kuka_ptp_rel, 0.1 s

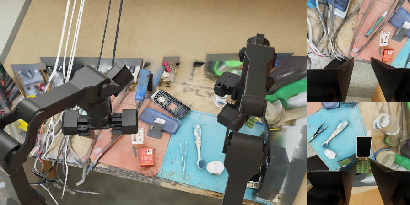R joints -3 113 94 -71 0 -66, 372 -252 98, -1 0 -100, 89 -46 0, 31. L joints -27 93 66 -62 0 -39, 251 98 86, 2 0 -100, 20 -98 1, 41. Camera -366 -146 1219, 55 10 -83, 18 -98 0

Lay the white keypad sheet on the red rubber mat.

R: PTP_REL {A1 4.78, A2 2.57, A3 1.63, A4 0.79, A5 -0.25, A6 5.03}
R: GRIP(25.1)
L: GRIP(41.5)
